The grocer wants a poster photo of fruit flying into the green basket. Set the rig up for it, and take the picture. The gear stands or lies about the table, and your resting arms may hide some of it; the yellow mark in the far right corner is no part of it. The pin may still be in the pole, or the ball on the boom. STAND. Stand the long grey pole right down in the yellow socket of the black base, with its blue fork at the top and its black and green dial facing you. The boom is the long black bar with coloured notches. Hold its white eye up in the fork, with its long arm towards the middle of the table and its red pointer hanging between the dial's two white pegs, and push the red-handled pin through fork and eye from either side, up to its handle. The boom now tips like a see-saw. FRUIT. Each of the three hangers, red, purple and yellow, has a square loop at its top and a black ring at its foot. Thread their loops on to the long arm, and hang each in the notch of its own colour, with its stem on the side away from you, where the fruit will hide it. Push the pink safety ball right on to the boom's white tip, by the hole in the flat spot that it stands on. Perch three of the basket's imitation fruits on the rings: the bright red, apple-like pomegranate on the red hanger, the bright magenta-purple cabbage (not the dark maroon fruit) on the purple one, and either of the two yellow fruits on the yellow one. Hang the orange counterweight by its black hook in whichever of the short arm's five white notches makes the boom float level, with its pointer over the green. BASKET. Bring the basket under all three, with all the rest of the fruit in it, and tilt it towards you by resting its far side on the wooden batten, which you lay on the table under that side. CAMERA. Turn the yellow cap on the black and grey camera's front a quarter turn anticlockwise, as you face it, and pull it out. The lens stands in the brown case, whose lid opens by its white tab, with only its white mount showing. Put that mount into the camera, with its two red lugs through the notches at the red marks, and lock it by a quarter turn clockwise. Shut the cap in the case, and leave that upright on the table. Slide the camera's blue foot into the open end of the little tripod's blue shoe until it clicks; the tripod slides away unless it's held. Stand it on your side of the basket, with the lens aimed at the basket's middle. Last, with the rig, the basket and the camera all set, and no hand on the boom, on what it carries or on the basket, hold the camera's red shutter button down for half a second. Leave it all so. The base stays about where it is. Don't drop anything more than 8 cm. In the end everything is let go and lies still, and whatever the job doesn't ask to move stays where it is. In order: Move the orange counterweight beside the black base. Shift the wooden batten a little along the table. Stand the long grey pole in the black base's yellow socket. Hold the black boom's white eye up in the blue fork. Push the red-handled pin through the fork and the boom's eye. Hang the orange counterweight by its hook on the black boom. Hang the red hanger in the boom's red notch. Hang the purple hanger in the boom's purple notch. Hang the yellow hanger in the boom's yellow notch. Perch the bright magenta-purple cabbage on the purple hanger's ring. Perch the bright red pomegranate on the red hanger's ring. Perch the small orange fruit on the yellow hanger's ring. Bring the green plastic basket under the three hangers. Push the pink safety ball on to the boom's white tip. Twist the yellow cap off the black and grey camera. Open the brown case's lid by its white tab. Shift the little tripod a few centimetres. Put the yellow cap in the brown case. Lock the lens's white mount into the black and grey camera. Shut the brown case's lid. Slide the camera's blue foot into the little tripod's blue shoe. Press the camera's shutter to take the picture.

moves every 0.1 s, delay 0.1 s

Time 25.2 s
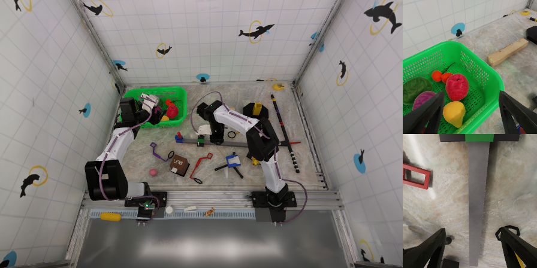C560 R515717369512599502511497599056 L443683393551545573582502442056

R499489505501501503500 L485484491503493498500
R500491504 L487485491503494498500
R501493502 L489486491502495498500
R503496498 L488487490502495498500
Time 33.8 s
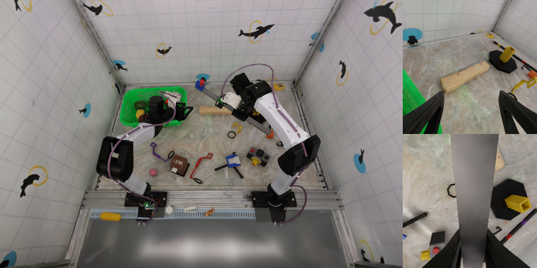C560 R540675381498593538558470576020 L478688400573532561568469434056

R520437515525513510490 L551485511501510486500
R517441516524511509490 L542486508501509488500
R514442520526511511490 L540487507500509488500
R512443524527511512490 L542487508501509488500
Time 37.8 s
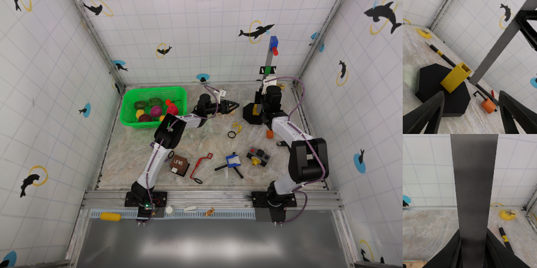C560 R573673418510526596600497491020 L542705415598501520516433427056

R509454504521505504490
R509455505520505504490
R508454505520505504490
R508450505520505504490
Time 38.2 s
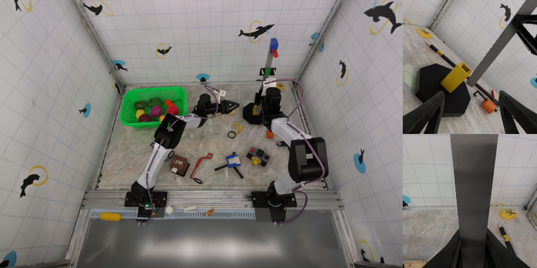C560 R574676418510526596600498490020 L542705415598501520516433427056

R508448505520505504490
R508447505520505504490
R508448505519505504490
R508448505519505504490
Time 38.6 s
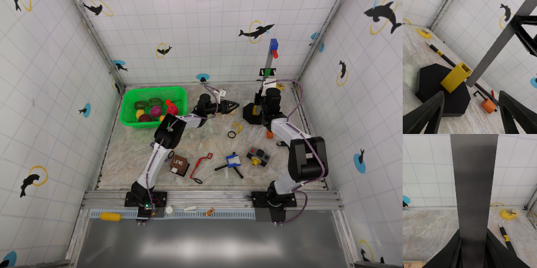C560 R574676418510525596599498490020 L542705415598501520516433427056

R507450504518504503490
R506452504518503503490
R504452504517503502490
R504453504517502501490
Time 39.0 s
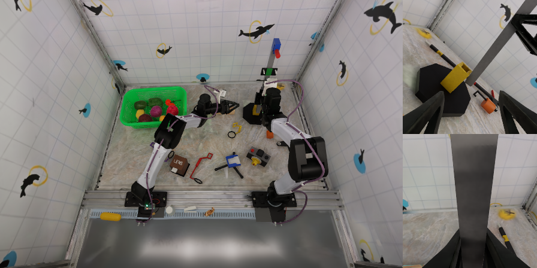C560 R575675418512524596599501487020 L542705415598501520516433427056

R503453504517501501490
R502454504517501500490
R501457504516500500490
R499462503514500500490
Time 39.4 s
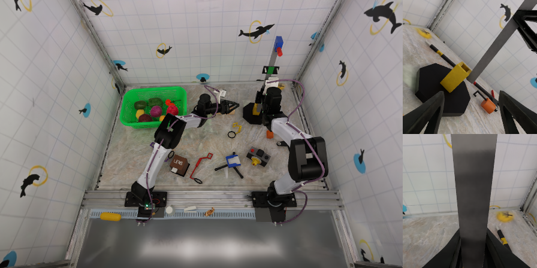C560 R576673419514521597599501485020 L542705415598501520516433427056

R498468502512499500490
R498477501509499500490
R497500498
R496528499490498499490
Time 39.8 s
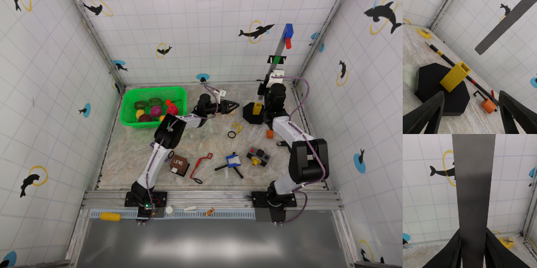C560 R577655419515499599599506485020 L542705415598501520516433427056

R496543502485498499490
R496545502484498499490
R496545502485498499490
R496543502485498499490
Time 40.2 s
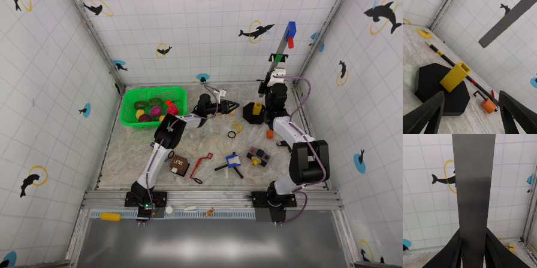C560 R577653419515497599599506485020 L542705415598501520516433427056

R497536502487499499490
R497526502491499499490
R497517501494499500490
R498508500
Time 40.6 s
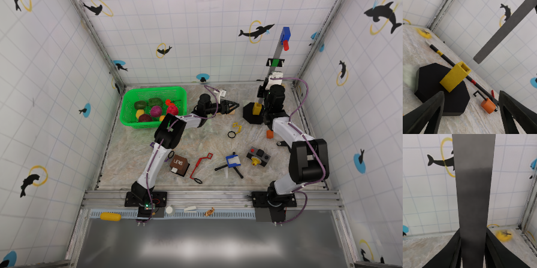C560 R577662419515508599599504485020 L542705415598501520516433427056

hold
R499497501
R499496501
R500496501
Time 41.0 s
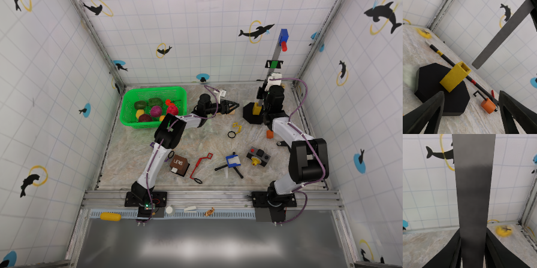C560 R576664419515511598599503485020 L542705415598501520516433427056

R500496501
R500496501
R500496501
R500496501
R500496500
R500495500
R500495500
R499501500
R497506500501499500490
R497509501500499499490
R497513500
R497515499
R496513499
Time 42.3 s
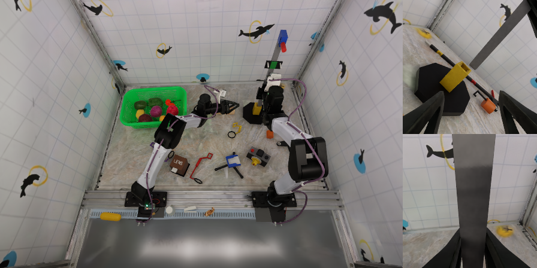C560 R576666420514510598599503485020 L542705415598501520516433427056

R497506499502500499490
R496499500506500499490
R497497500507500499490
R497497499506500499490
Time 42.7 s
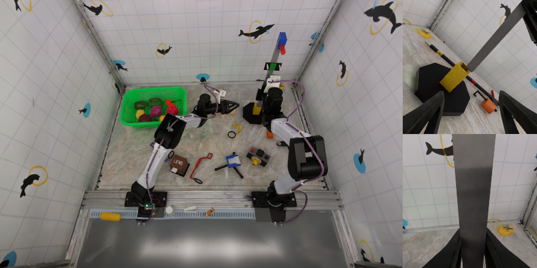C560 R576667420514508599599504485020 L542705415598501520516433427056

R496498499504499499490
R497499498503499499490
R497501498
R497503498
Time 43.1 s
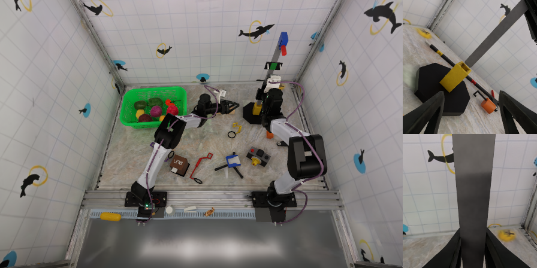C560 R576666420514504599599505486020 L542705415598501520516433427056

R497504498
R497504499
R497503499
R498501500
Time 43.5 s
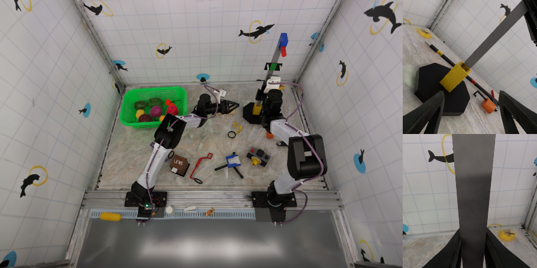C560 R576667420514504599599504486020 L542705415598501520516433427056

hold
hold
hold
hold
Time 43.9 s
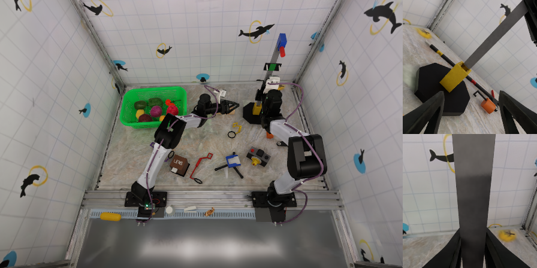C560 R575667420514504599599504486020 L542705415598501520516433427056

hold
R503501500500501500490
R505502500
R506503501
R506503501
R505503501
R504502500
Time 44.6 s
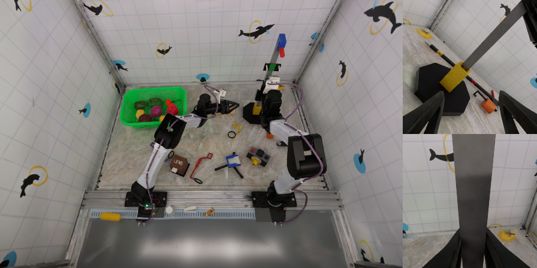C560 R575667420514504599599503486020 L542705415598501520516433427056

R504502500
R505504500
R505505500
R504506500
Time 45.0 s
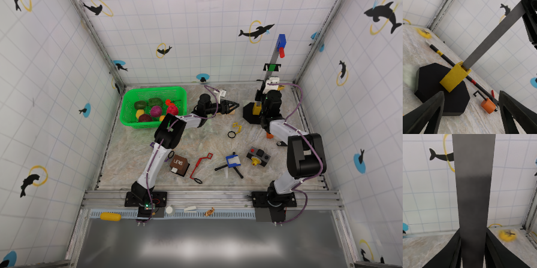C560 R575668420514504599599503486020 L542705415598501520516433427056

R504506500
R504505500
R505504500
R504505500
